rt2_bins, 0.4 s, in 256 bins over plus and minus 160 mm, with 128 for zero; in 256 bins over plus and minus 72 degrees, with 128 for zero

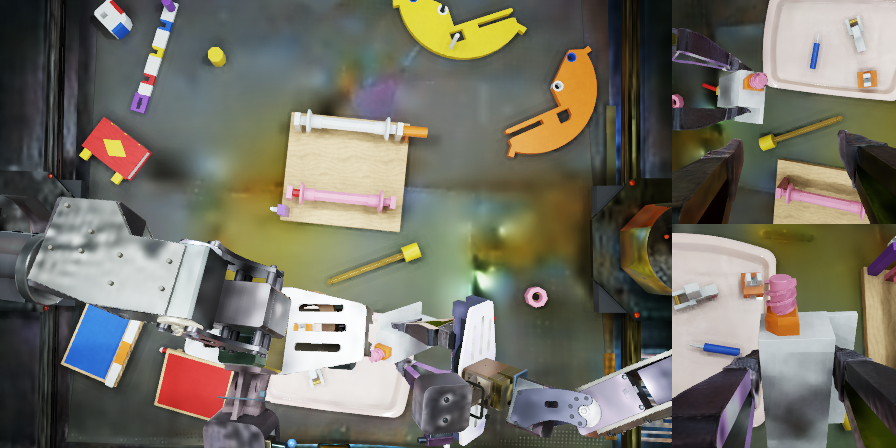R -116 -76 183, 16 73 -67, 98 -2 22, 35. L -96 15 315, -34 -30 -89, -3 95 -31, 49. Camera -6 -4 846, 4 1 -100, 1 -100 -1

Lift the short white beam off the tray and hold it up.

0 114 150 172 137 77 168 255 128 128 127 128 128 128 53
